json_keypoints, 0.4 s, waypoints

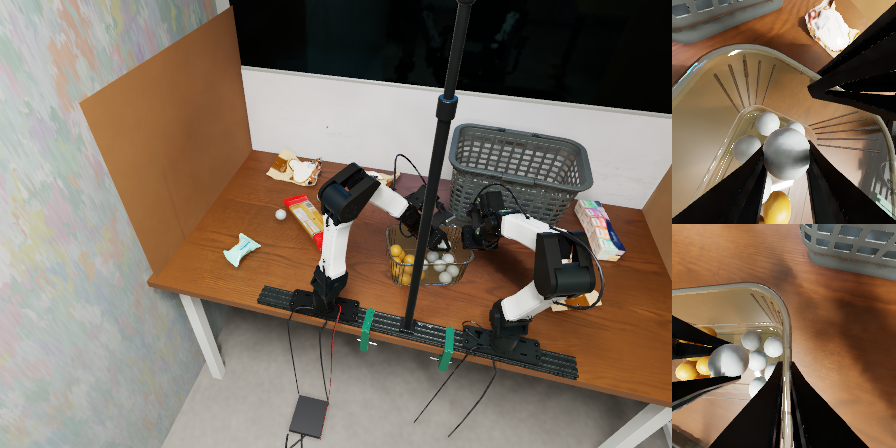R 279 -135 122, 46 26 -85, 28 -95 -13, 7. L 266 -65 104, 18 -67 -72, -76 -56 34, 34. Camera -691 41 1022, 71 18 -68, 25 -97 0
{"right": {"points": [223.6, -166.3, 223.2, 275.6, -122.3, 123.5, 283.3, -147.9, 119.8]}, "left": {"points": [244.0, 15.7, 189.9, 245.1, -80.3, 113.1, 286.2, -50.0, 94.9]}}

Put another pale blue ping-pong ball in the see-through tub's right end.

{"right": {"points": [223.7, -166.9, 220.4, 277.2, -127.6, 119.9, 282.7, -146.6, 117.4]}, "left": {"points": [242.0, 4.1, 164.7, 247.1, -88.9, 85.5, 282.5, -61.8, 70.0]}}
